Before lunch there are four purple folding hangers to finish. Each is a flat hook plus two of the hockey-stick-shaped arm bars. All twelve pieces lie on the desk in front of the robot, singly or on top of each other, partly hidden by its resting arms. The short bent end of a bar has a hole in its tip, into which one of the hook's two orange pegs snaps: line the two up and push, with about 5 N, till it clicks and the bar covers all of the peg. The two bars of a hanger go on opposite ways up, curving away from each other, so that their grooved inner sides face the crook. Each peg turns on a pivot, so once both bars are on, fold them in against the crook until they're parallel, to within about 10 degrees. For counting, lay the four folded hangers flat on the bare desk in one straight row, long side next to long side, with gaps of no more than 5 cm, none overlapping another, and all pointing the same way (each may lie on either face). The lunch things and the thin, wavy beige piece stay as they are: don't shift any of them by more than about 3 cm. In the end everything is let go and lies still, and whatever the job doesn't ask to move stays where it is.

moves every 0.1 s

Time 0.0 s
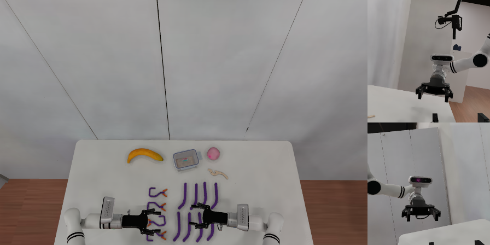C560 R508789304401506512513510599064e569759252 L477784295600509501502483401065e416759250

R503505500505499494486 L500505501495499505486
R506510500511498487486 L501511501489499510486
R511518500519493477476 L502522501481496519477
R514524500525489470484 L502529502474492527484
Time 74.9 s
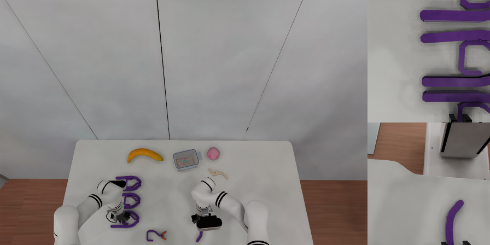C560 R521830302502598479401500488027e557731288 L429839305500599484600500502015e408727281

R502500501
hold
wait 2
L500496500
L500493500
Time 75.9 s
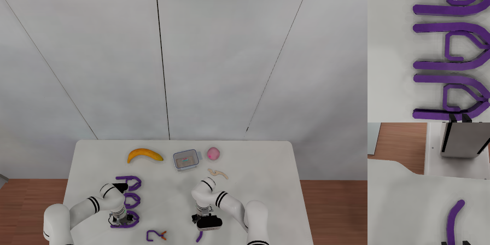C560 R521830302502598479401500488027e557731288 L436831299500599488600501504015e403721281

L544499463507503499500
L542500466507502500500e507517498
L541501468506502500500e513526496
L539503468505501499500
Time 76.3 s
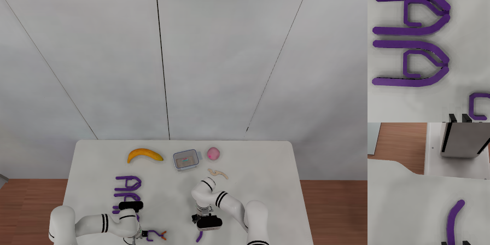C560 R521830302502598479401500488027e557731288 L453831286500600497600500504015e406726280

L527502476504502499500
L518501483502502500500
L507501493
L503500497e501508496
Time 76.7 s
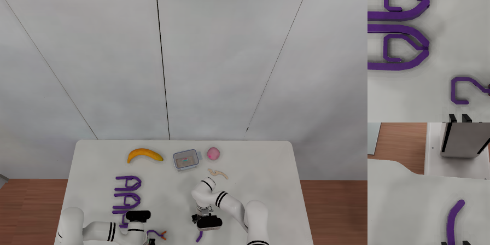C560 R521830302502598479401500488027e557731288 L460831280500600500600500503015e410731280

Le499506496
hold
hold
hold
R501504496 L501503508
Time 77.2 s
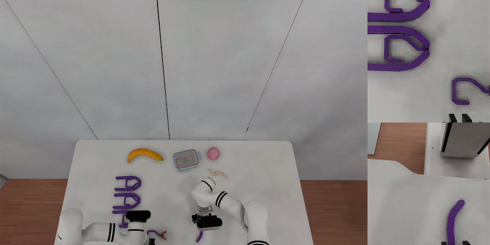C560 R521830302503598479401500488027e557731288 L459832280500600500600500502015e410732280

R501507493 L500506518
R500514492 L501512523
R499518493 L501518521
R498516494 L502516511e505513494
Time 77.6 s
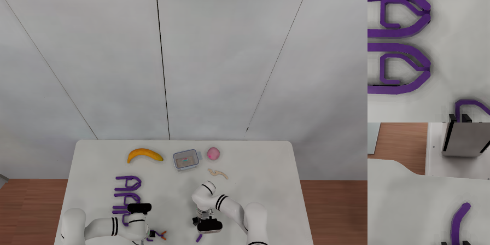C560 R522835300503598480401501488027e557733287 L459837289500600501600500502015e412733280

R498513497 L502512502e502513492
R498510498500499500494 L501509498
R498507497500500500494 L499506500
R497504498499500501490 L500504500500500500495
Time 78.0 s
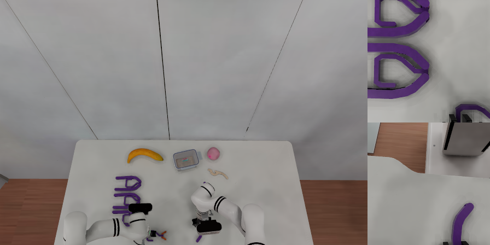C560 R522838300503598480401501488021e555735286 L460840289500600500600500503014e413736278

R499503498499500501493 L499504500500500500495
R497502498500500501481 L500504500500501500487
R497502498500500501484 L500504499500500500489
R498501498500500500490 L501501499500500500495
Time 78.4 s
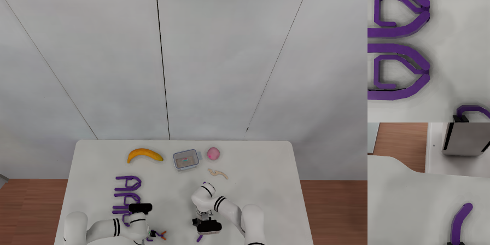C560 R522839300503598480401501488012e555735286 L459841289500600500600500502005e413737278

R498501498500500500490 L500499499500500500495e498504496
R498497498500499500490 L500495499500500500495e497502497
R498493498 L500492499
R499478501501498504490 L501481500499498498495
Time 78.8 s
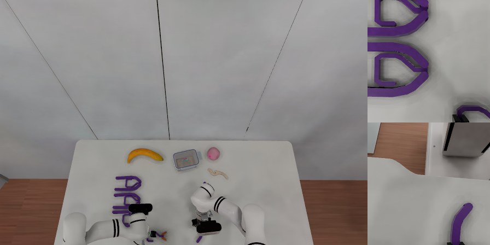C560 R521836299502598480401499486012e559734285 L460838288501600500600499502005e411736277

R499465503503497508490 L503472501498497496495
R500456507512492521490 L513466500492488487495
R499451510520486532490 L523463496486479478495
R506452513525486533490 L525464495482475475495
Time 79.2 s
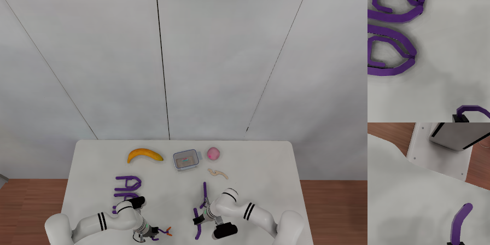C560 R517818302469595498411470465011e585729276 L468824287525596488595478523005e403733275

R505454512526487533490 L526467493479475475495e477509475
R501455509527489532490 L527467494475476477495e489515479
R501459507525493529490e528517424 L528468491472478478495
R502474503515497518490e509518449 L519480494484487486495
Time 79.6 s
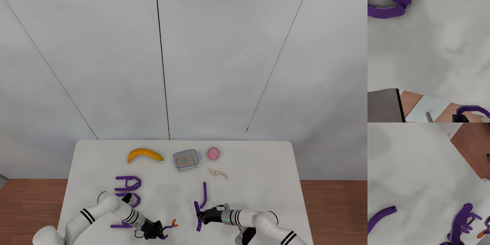C560 R517800306432570520437458435011e604731249 L479811285559576473572465560005e398737268

R498475503515498519490 L519480493482489487495
R496478503514498515490 L513485496487493491495
R496473503515499520490 L519479495482491487495
R495477503514497515490 L514484497487493490495
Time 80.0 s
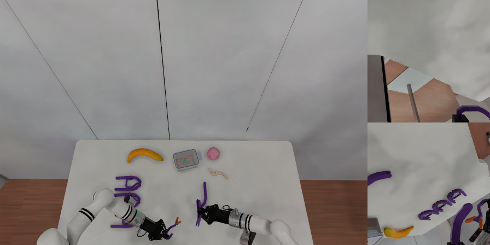C560 R516790308417547530451463421011e600741235 L485804284574559467559469575005e401740267

R495470504518500520490 L517483496484493490495
R493456506531497525490 L521476495478492486495
R492454506531500529490 L519478495481494488495
R489454504530501529490 L514484496487497492495
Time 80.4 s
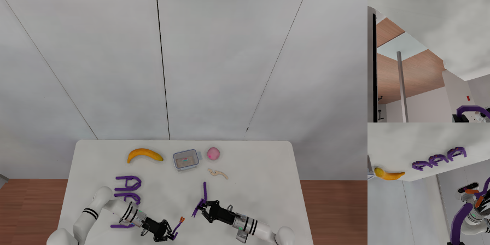C560 R514774310408502538462487408011e587753230 L492796282584538462547482586005e407744267

R487476497518501519490 L508492499494498496495
R485496491506501509490 L504497500
R492503493502501503490 L501498501
R498501498
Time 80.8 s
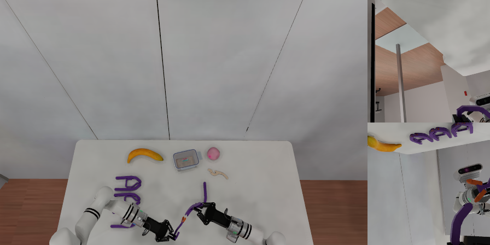C560 R510772308409486538462493408011e579758230 L493795281585535461546484587005e408745268

hold
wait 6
R501501498499499500490
R502502496498499501490
R502502496
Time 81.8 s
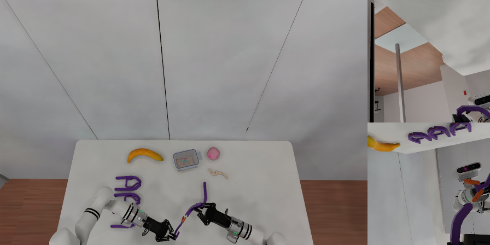C560 R511771307409486538463491408011e579758230 L493795282586534462546484588005e408745268

R500502498
R498504497
R496505495
R495507493
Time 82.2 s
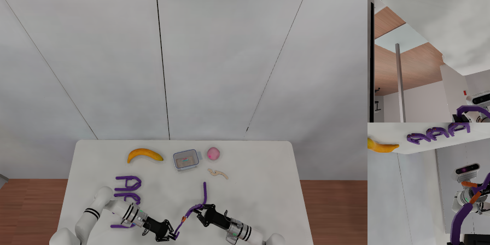C560 R510773306409486538463491408011e578759229 L493795282586534462546484588005e408745268

R494508492
R493509492
R492509491
R494507493
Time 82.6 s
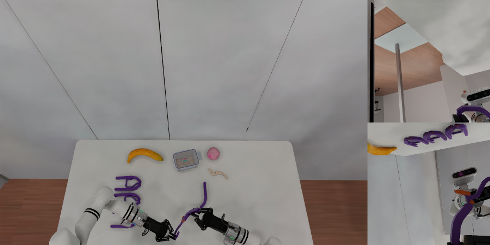C560 R508775304409485539462491408011e577759228 L493795282586535462545484588005e408745268

R495506494
R496505495
R497503496
R498502497
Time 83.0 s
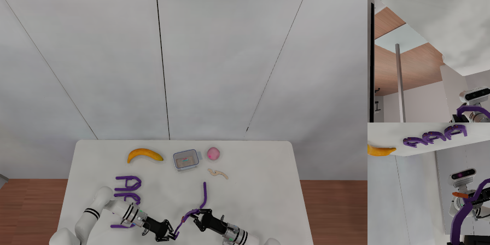C560 R507776303409485539462491408011e576760227 L493795282586535462545484588005e408745268

R498502497
R498502497
R498502497
R499502498
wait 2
R500500500500500499514
R501499500500500499509
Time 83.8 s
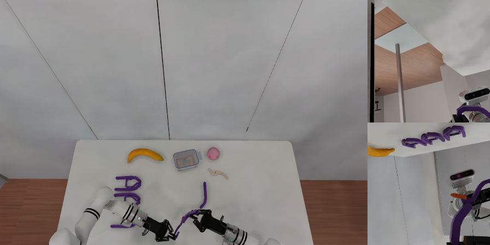C560 R506776302409486538463491408016e576760227 L493795282586534462545484588005e408745268

R504500500500500500513
R508500501500501500507
R520505499497501498505
R532510498494501496500
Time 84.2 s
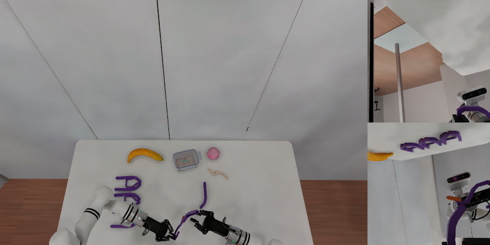C560 R511778300408489537464488408026e579758227 L493795282586534462545484588005e408744268

R529528516481504485500 L499507504507502504495
R519541533469506475500 L499512509513504507495
R517545539468510471500 L498523519524509515495
R516543538471512471500 L498532526533514521495
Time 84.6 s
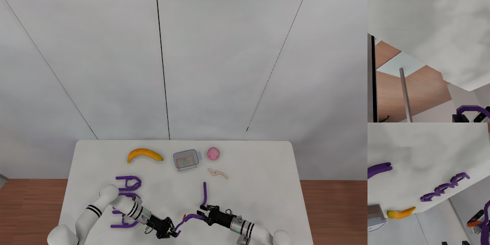C560 R517796311416537540447461425026e592749229 L494802287575556465557471577005e407741271

R512524526485507481500 L498519519522509513495
R511519523490506483500 L497520519520512515495
R508518520488509487500 L496517512514509512495
R506516524490507485500 L502516520520513514495
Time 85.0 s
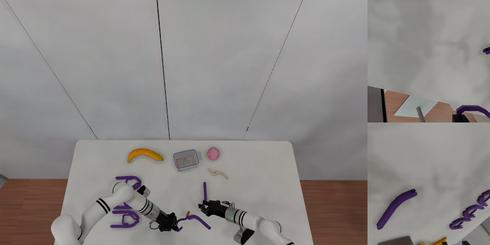C560 R521807318433564538429459442026e600739243 L493810293557578473574465558005e411735278

R508516524489509486500e499484543 L496516513514509512495
R506518528490509482500e485494547 L502517520518516515495
R505517523492510485500 L497516512511511513495
R503523529489513480500 L504516518516516515495
